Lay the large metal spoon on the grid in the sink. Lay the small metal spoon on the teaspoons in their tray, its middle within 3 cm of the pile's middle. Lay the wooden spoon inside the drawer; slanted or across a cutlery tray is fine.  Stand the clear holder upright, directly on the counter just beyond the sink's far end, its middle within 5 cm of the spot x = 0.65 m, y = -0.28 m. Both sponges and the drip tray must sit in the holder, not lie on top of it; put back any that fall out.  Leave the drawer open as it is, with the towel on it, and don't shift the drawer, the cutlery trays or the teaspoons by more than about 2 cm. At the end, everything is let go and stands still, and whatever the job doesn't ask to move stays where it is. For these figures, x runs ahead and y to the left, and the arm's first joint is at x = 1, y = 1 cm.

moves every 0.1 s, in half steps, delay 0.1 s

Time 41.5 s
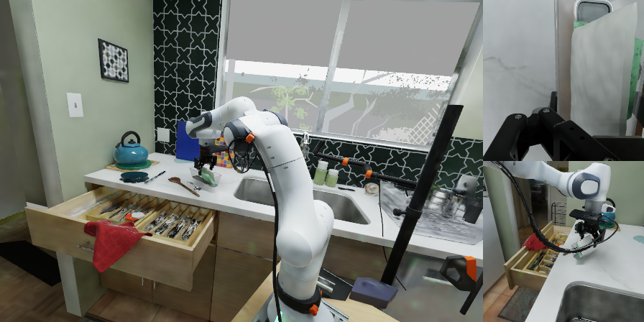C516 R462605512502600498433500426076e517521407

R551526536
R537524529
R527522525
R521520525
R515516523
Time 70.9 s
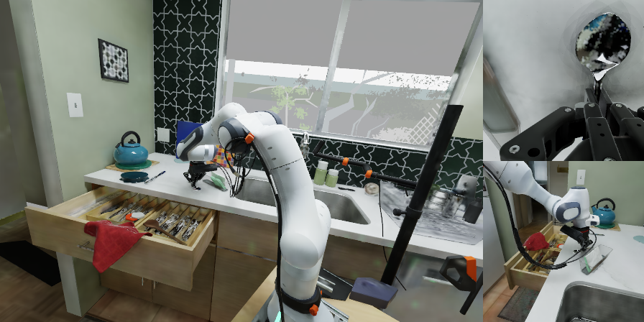C516 R443622510486597520419500441008e513520400

R507460428504522500491
R510456408504526500491
R514460404504526500491
R520470401504526502491
R524476401504526502491
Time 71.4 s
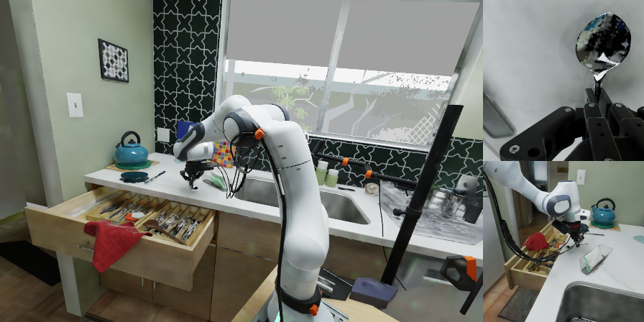C516 R443616498489597523412501452008e517513393

R526482399506526502491
R521488427504518502491
R519492425504518502491
R519494423504520502491
R519494415504524502491
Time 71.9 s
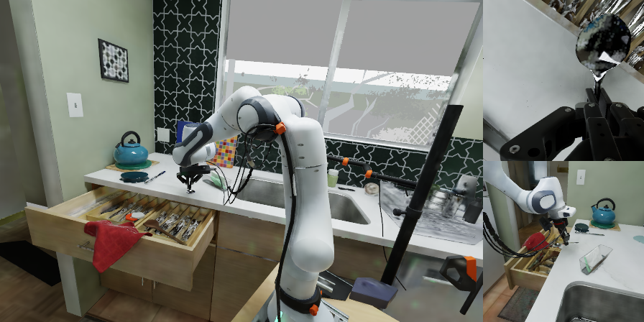C516 R445613482492596526407502463008e525506384

R515494433502518502491
R515494429502518504491
R517494427504520504491
R519498417504524504491
R515498435502520504491
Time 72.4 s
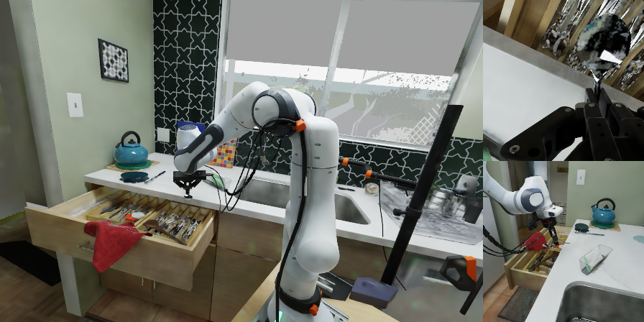C516 R446613468495595530403503474008e533502380

R515508433502522502492
R517518433504526502491
R517530423504530500492
R515552429504534500491
R512568442504536500491
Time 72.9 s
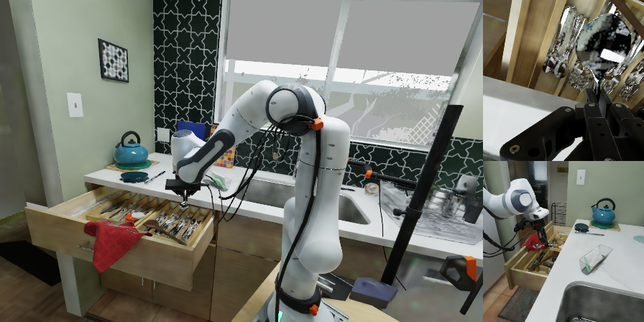C516 R448617454497594533401501488008e539500378

R512580460504536500492
R507590486506534500491
R502598508506532500492
R497604524508532498491
R495578528508524498492
